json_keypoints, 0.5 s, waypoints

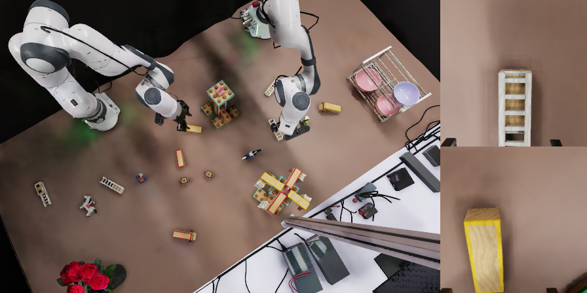R 283 -153 95, 12 25 -96, -79 61 6, 66. L 563 232 92, 0 1 -100, -14 -99 -1, 66. Camera 724 -233 1329, -19 12 -97, 53 85 0
{"right": {"points": [268.6, -183.5, 210.3, 317.1, -179.1, 92.6, 249.3, -127.1, 97.7]}, "left": {"points": [562.3, 230.9, 212.5, 556.5, 189.9, 92.0, 568.7, 274.6, 93.0]}}

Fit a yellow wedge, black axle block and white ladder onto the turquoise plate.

{"right": {"points": [277.1, -181.6, 154.1, 330.2, -184.1, 38.3, 262.4, -131.5, 37.9]}, "left": {"points": [584.4, 222.3, 160.4, 578.6, 181.0, 40.1, 591.1, 265.4, 40.8]}}
